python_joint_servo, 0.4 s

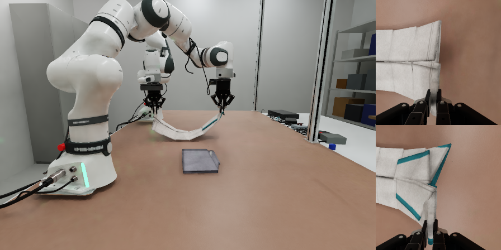R joints 65 38 -22 -83 17 117 -62, 475 4 172, -1 2 -100, 98 19 -1, 12. L joints -82 -2 2 -145 4 142 4, 90 82 147, 2 1 -100, -100 -6 -3, 12. Camera 331 -1159 340, -4 98 -21, 100 4 0
right.servo_j([1.132, 0.658, -0.393, -1.441, 0.291, 2.051, -1.082])
right.gripper.move(0.012)
left.servo_j([-1.426, -0.036, 0.028, -2.528, 0.066, 2.486, 0.069])
left.gripper.move(0.012)

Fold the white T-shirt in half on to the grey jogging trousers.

right.servo_j([1.231, 0.300, -0.525, -1.768, 0.162, 2.030, -0.904])
right.gripper.move(0.000)
left.servo_j([-1.418, -0.127, 0.015, -2.456, 0.297, 2.391, 0.111])
left.gripper.move(0.000)
